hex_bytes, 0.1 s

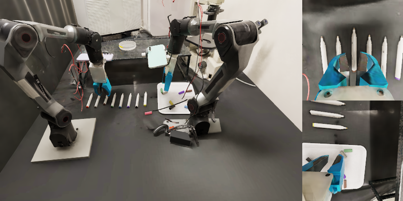R 65 495 737, -16 97 16, 6 -15 99, 28. L -239 530 720, -1 98 22, 100 1 -1, 29. Camera 569, -1 62 78, 100 1 0

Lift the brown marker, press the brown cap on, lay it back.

7BD7F880281A7F95ACCDC800800800800800800CC0
